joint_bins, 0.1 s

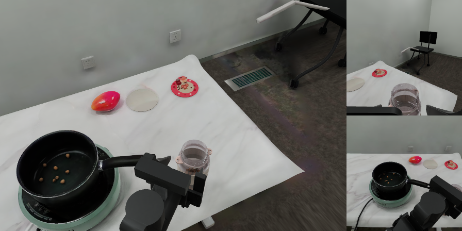R joints -76 23 20 1 -5 0, 256 78 215, 95 32 -2, 32 -95 0, 74. Camera 1 -122 745, 49 45 -74, 67 -74 0

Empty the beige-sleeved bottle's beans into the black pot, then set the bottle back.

done
